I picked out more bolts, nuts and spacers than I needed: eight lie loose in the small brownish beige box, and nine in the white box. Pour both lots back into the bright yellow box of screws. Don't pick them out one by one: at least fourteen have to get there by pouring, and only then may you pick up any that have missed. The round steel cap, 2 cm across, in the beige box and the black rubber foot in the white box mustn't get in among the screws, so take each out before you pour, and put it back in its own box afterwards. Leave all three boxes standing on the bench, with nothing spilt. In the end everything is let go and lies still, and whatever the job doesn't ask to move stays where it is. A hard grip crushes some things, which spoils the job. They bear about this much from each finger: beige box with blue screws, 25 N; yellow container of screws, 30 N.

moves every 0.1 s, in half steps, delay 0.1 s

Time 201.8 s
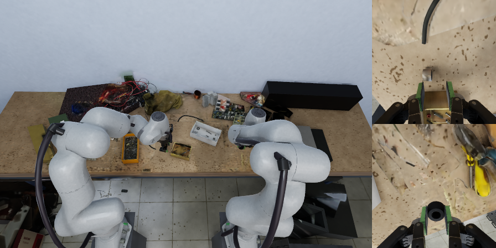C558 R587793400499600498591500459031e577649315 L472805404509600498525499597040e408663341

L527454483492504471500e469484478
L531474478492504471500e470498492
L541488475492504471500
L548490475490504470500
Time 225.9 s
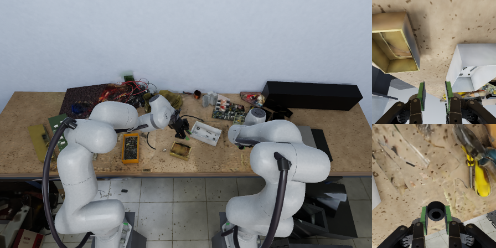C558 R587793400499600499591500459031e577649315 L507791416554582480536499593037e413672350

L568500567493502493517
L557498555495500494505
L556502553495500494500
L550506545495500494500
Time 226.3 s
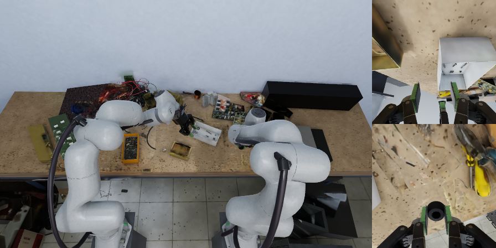C558 R587793400499600499591500459031e577649315 L515791424556580477539499592054e416680356

L546504543495502494500
L542502541495500494500
L537500537495500494500
L530498530495498496500
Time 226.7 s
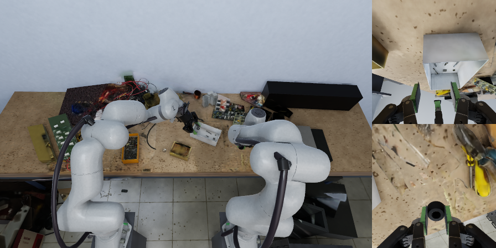C558 R587793400499600499591500459031e577649315 L520793429557578475541499591054e419687360

L525500524e520528510
L522500521496498498500
L521500519
L523500518
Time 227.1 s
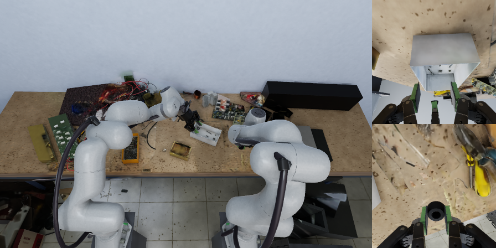C558 R587793400499600499591500459031e577649315 L523794432558577473542500591054e422691362

L522500516496498495500
L518498514
L513496511
L509494509
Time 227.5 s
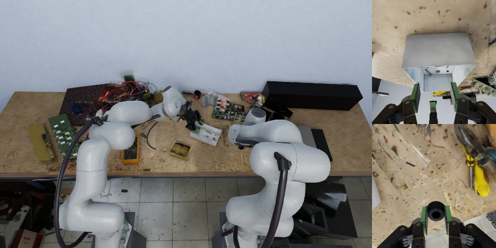C558 R587793400499600499591500459031e577649315 L525796434558576472542500591054e423694363

L507492507
L506490505
L508490504
L507490503
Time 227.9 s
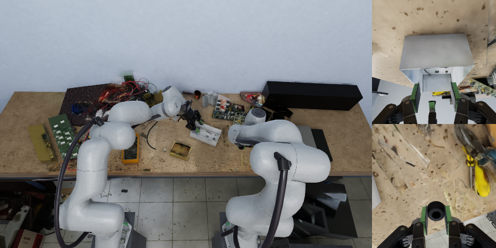C558 R587793400499600499591500459031e577649315 L525796434559576473542500591054e423695363

L506492501
L504496499
L504496499
L504498499
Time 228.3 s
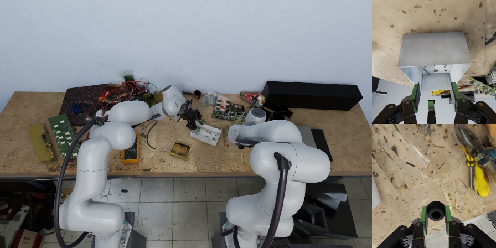C558 R587793400499600499591500459031e577649315 L525795435559576473542500591054e424695363

hold
hold
hold
hold
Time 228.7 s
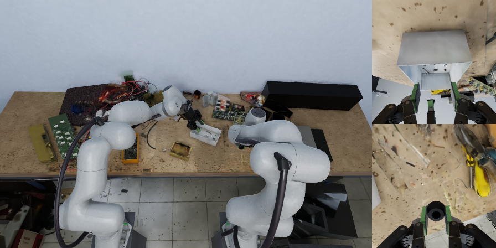C558 R587793400499600499591500459031e577649315 L526795434559576473542501591054e424695363

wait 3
L497514500500498500500
L496526501
L497536502
L496538505503496500500
L497534507
L497530507
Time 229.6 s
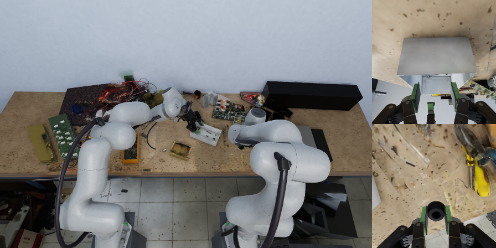C558 R587793400499600499591500459031e577649315 L526799434560575472541502591054e424697364

L497526507
L497524507
L497524507
L497522507
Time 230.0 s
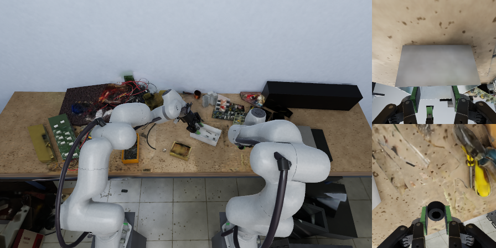C558 R587793400499600499591500459031e577649315 L526802434560575472539502592054e424699364

L497518507506502501500
L496514508506502501500
L497510510507502500500
L496508508507502500500
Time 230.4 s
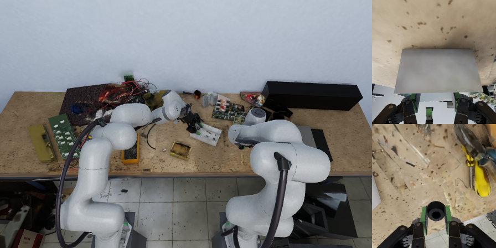C558 R587793400499600499591500459031e577649315 L526804434560575472539503592054e424700365

L497506507507502500500
L497506507507502500500
L496506505506502501534
L497506502504502502534
